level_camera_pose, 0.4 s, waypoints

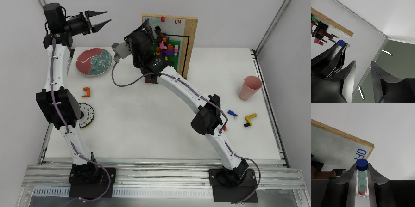R -43 567 685, -10 9 99, -41 -91 4, 20. L -202 535 696, 79 13 61, -25 -83 50, 28. Camera 962, -1 87 50, 100 1 0
R489642421490509599459409504020 L450634424579513561475417550028

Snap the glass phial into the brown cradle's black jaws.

R489643422490510599458410505000 L450634424578513561475417550029
